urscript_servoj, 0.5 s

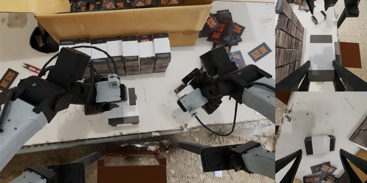R joints 19 82 46 -45 -10 -104, 233 -201 61, 9 21 -97, 82 54 19, 97. L joints -31 84 61 -46 31 53, 228 69 151, 0 -60 -80, -100 0 0, 46. Camera 115 10 707, 22 -2 -97, -11 -99 0
servoj([0.3283, 1.4360, 0.8056, -0.7812, -0.1724, -1.8238]) # right
rq_move(3) # right
servoj([-0.5481, 1.4645, 1.0668, -0.8018, 0.5381, 0.9184]) # left
rq_move(136) # left

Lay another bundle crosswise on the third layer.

servoj([0.3270, 1.4316, 0.8060, -0.7979, -0.1700, -1.8297]) # right
rq_move(0) # right
servoj([-0.5481, 1.4679, 1.0648, -0.7992, 0.5530, 0.9263]) # left
rq_move(168) # left
